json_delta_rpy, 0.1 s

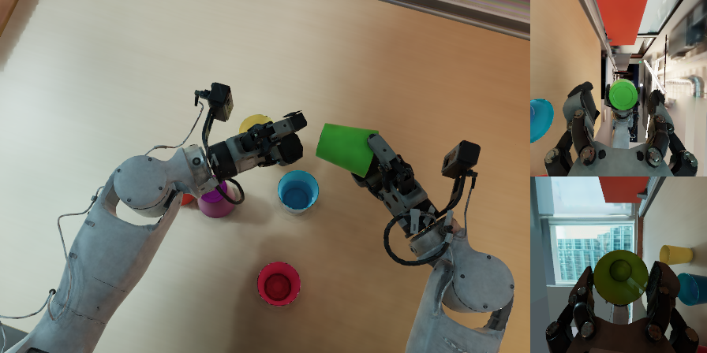R 518 -45 235, 64 77 0, 0 0 -100, 81. L 514 64 233, 65 -76 0, 0 0 100, 77. Camera 222 25 939, 28 9 -96, 30 -95 0

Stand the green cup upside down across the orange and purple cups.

{"right": {"grip": 0.34}, "left": {"position": {"x": -0.4, "y": -11.5, "z": 0.6}, "grip": 0.65}}
